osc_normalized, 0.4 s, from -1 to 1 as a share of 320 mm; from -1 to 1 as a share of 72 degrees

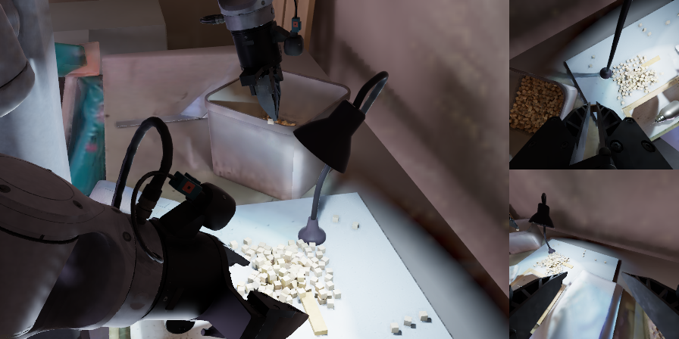R 251 -389 286, 75 34 -57, 40 -92 -1, 82. L 376 119 196, 21 -12 -97, -50 -87 0, 8. Camera 151 -793 655, 18 84 -51, 98 -21 0

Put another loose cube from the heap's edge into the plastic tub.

[0.000, 0.000, 0.000, 0.000, 0.000, 0.000, -0.99, 0.096, 0.119, 0.009, -0.014, -0.018, 0.163, 1.00]
